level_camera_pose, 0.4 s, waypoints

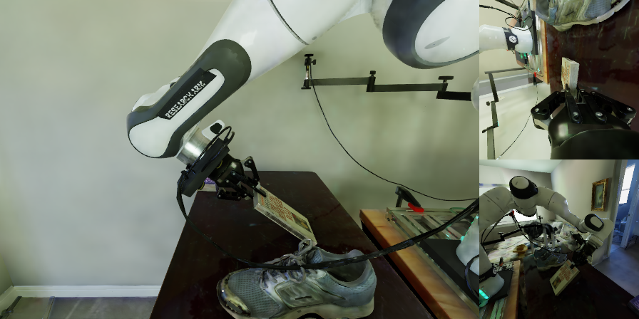R 50 278 524, 78 62 1, -62 78 2, 17. Camera 384, 0 33 94, 100 -1 0
R512569381578562501438578502017

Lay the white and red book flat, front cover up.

R513569381579562502438578504000
